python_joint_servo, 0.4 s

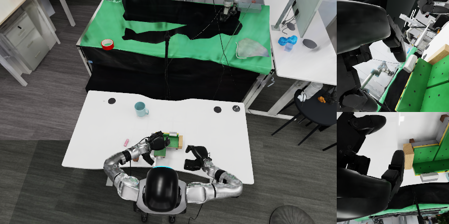R joints -22 -79 63 -21 7 11 -30, 242 -135 115, 0 49 -87, 90 38 21, 46, tips -11 55 133, -11 113 131, -48 45 63. L joints -44 46 -69 -1 82 4 21, 338 42 145, 81 -1 -58, 3 100 2, 78, tips 1 -40 133, -1 -131 132, -40 -46 63. Camera -133 -16 1255, 51 1 -86, 5 -100 2
right.servo_j([-0.389, -1.378, 1.106, -0.373, 0.128, 0.194, -0.519])
right.gripper.move(0.046)
right.move_thumb(-0.011, 0.055, 0.133)
right.move_index(-0.011, 0.113, 0.131)
right.move_middle(-0.048, 0.045, 0.063)
left.servo_j([-0.766, 0.811, -1.203, -0.011, 1.434, 0.069, 0.359])
left.gripper.move(0.078)
left.move_thumb(0.001, -0.040, 0.133)
left.move_index(-0.001, -0.131, 0.132)
left.move_middle(-0.040, -0.046, 0.063)

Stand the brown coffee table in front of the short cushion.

right.gripper.move(0.053)
right.move_thumb(-0.011, 0.056, 0.133)
left.servo_j([-0.654, 1.048, -1.196, -0.064, 1.357, 0.009, 0.576])
left.gripper.move(0.064)
left.move_thumb(0.002, -0.046, 0.133)
left.move_index(0.000, -0.128, 0.133)
